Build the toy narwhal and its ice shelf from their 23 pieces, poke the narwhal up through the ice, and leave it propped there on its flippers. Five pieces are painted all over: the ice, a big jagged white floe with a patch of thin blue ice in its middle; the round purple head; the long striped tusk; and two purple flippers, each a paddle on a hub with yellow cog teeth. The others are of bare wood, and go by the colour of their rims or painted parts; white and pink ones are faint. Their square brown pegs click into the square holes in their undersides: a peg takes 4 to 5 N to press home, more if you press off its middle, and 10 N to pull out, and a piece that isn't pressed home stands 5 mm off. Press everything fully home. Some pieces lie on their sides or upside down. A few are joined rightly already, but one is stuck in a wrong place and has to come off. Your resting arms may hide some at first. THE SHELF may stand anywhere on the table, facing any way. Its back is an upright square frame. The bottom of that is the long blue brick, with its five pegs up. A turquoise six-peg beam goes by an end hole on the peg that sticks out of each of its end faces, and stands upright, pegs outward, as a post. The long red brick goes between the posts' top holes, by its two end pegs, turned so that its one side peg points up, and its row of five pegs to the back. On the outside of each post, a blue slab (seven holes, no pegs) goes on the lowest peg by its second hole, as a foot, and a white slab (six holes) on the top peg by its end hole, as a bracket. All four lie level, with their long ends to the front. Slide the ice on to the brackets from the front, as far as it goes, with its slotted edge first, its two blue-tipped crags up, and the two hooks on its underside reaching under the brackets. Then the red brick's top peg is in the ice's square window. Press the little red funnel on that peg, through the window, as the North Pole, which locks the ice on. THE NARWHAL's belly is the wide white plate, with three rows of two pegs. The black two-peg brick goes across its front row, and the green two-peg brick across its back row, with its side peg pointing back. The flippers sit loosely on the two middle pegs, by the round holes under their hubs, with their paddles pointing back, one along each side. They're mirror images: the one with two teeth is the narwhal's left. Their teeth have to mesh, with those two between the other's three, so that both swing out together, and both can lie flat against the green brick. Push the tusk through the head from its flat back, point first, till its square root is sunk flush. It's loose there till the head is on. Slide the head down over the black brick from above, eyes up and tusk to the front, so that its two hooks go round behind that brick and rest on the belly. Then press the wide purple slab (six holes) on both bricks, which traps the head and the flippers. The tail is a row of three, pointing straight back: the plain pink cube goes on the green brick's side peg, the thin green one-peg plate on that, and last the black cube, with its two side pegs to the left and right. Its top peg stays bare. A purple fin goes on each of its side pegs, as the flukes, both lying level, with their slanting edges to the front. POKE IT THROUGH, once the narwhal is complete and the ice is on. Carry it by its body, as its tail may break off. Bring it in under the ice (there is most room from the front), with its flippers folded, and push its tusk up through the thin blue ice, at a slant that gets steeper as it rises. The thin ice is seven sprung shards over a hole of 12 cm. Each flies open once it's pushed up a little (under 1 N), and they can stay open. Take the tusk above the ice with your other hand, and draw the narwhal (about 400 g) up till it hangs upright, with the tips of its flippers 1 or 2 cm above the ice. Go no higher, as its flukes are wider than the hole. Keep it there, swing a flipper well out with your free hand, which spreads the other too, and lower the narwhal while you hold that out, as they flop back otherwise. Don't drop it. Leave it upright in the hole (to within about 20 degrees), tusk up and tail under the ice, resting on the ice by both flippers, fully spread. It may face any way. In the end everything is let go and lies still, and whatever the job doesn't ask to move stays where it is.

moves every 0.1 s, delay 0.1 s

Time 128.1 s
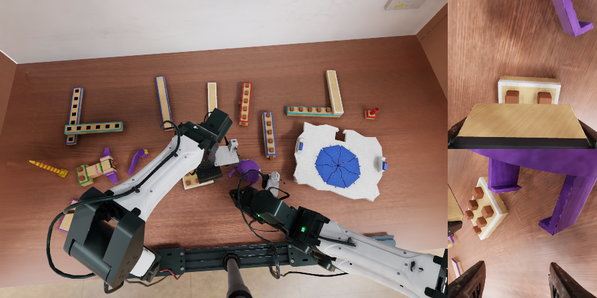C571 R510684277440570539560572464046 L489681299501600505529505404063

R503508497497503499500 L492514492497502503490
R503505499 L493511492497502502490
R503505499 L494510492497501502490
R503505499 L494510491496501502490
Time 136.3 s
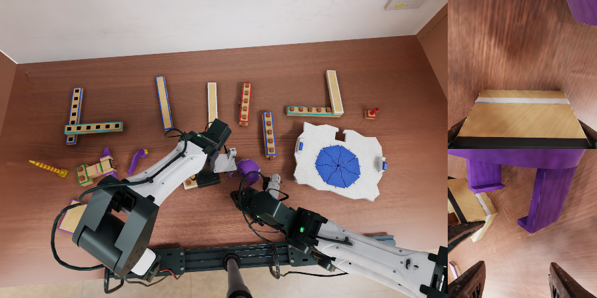C571 R511686277441571539559570461046 L488691296500600502526502404064

L500501500500500499514
hold
hold
hold
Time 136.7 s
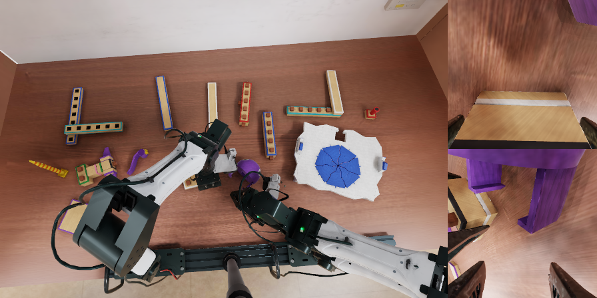C571 R511686277441571539559570461046 L488692296500600502526502404078

L504472506503500497500
L507446511505500495500
L508433514507499494500
L510431517510499493500
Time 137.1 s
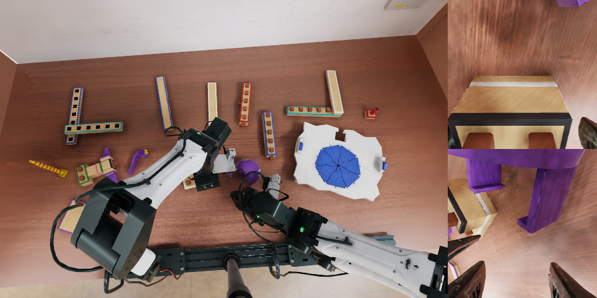C571 R511686277441571539559570461046 L488682296499600501526502404078

L491460509506490499500
L473485504503480504500
L464495507505469505500
L460495509507463504500
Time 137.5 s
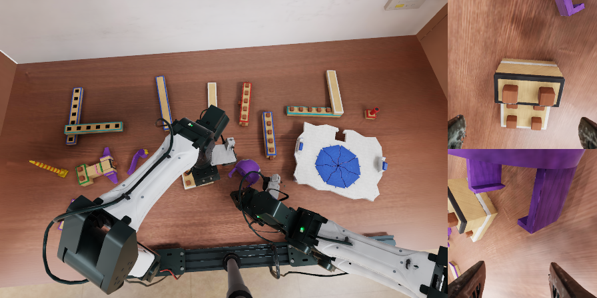C571 R511686277441571539559570461046 L484676297498600503538503408078

L456492508509457504500
L454491508510453505500
L451493506510451506505
L450494505510449506505
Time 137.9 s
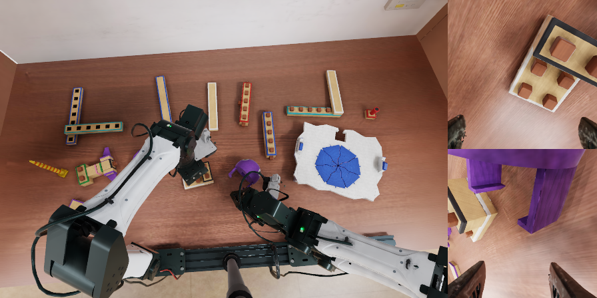C571 R511686277441571539559570461046 L471676298491599506573510432080

L449494504511449506500
L448494504512449506500
L448494504512449506500
L448494502512449507500
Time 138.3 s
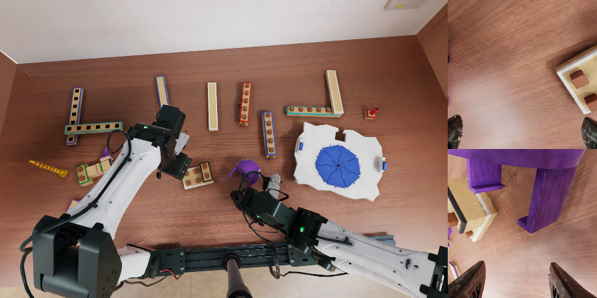C571 R511686277441571539559570461046 L456677299483598506595518476082

L448499501511449508500
L448503499509449509500
L447502499510449509506
L447501499511450510506
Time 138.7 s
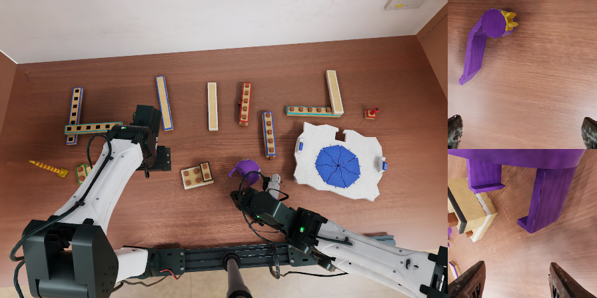C571 R511686277441571539559570461046 L441678300475597504593524527085

L446495505514450510500
L446488512517450510500
L445488511517450511500
L444488511517450512500
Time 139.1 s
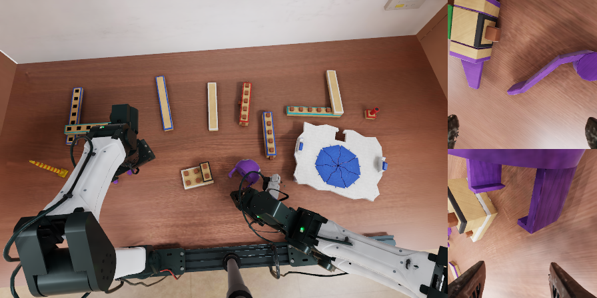C571 R511686277441571539559570461046 L426678301467594500567524570087

L444491506517450512500
L444493504516450513500
L444492502516451514500
L443492502517451515500
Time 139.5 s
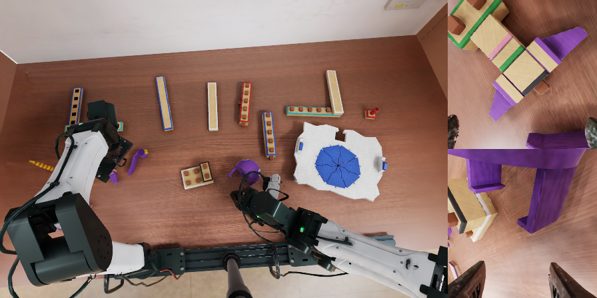C571 R511686277441571539559570461046 L410679301460591493524518595087

L446492501516454515500
L450492501515457515500
L457492501513464514500
L463492500512469513500
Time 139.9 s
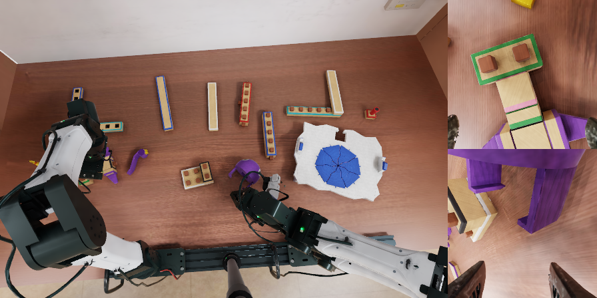C571 R511686277441571539559570461046 L396680300455588486481506598087

L470492500510476511500
L476492500507482510500
L489498498502491505500
L500504496499497501500
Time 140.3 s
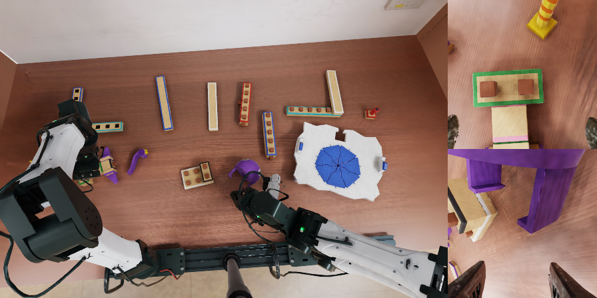C571 R511686277441571539559570461046 L392681299454587483464499593087

L503504497498500500500
L504505496
L502503497
L501501498
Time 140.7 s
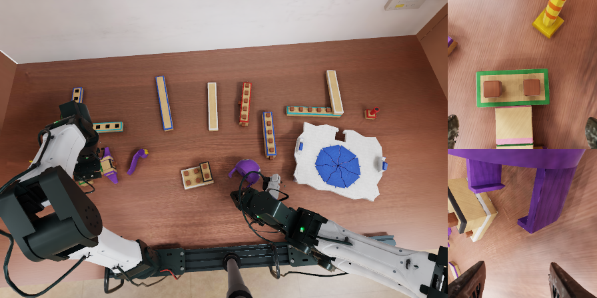C571 R511686277441571539559570461046 L392682298454587482464501593087

hold
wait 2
L492510493499495501500
L486518488500491501500
L483522484499490501500
